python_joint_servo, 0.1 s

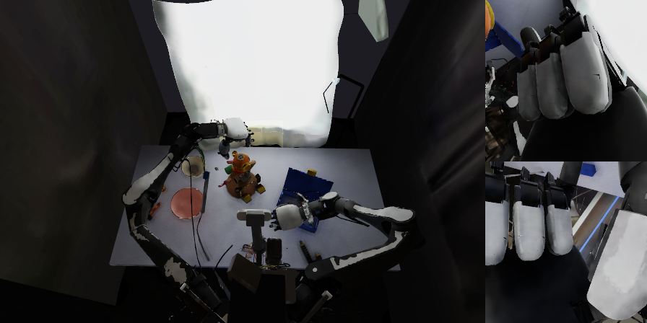R joints -43 -51 56 -85 60 -46, 286 -125 87, -10 9 -99, 27 -96 -11, 37, tips 33 106 76, 35 43 80, 22 77 10, 38 76 -3, 52 74 -17. L joints -7 -72 89 -45 44 120, 520 74 259, -38 -29 -88, 58 -82 2, 81, tips 28 -122 77, 29 -15 81, 21 -71 12, 36 -70 -1, 51 -70 -13. Camera -127 9 1200, 53 3 -85, 4 -100 -2
right.servo_j([-0.748, -0.882, 0.970, -1.481, 1.049, -0.795])
right.gripper.move(0.037)
right.move_thumb(0.033, 0.106, 0.076)
right.move_index(0.035, 0.043, 0.080)
right.move_middle(0.022, 0.077, 0.010)
right.move_ring(0.038, 0.076, -0.003)
right.move_little(0.052, 0.074, -0.017)
left.servo_j([-0.115, -1.250, 1.556, -0.793, 0.764, 2.090])
left.gripper.move(0.081)
left.move_thumb(0.028, -0.122, 0.077)
left.move_index(0.029, -0.015, 0.081)
left.move_middle(0.021, -0.071, 0.012)
left.move_ring(0.036, -0.070, -0.001)
left.move_little(0.051, -0.070, -0.013)

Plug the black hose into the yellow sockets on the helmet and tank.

right.servo_j([-0.895, -0.826, 0.954, -1.431, 1.113, -0.936])
right.gripper.move(0.036)
right.move_thumb(0.033, 0.105, 0.076)
left.gripper.move(0.086)
left.move_thumb(0.028, -0.121, 0.077)
left.move_index(0.029, -0.016, 0.081)
